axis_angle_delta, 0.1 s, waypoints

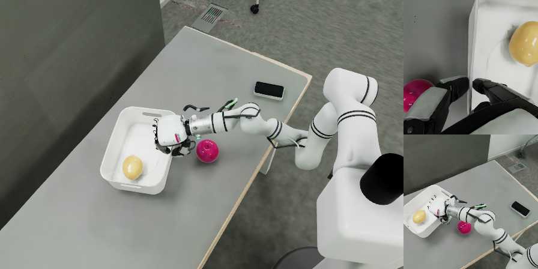R 397 270 100, 15 7 -99, 89 42 17, 2, tips 32 57 146, 30 85 151, 9 70 85, -9 71 80, -29 73 76. Camera -12 687 1143, 30 -43 -85, -83 -56 0

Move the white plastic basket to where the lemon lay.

position: -3.1 2.7 0.0; rotation: 0.04 -0.05 -1.00 8.5; gripper: 0.0; thumb: 0.0 0.0 0.0; index: 0.0 0.0 0.0
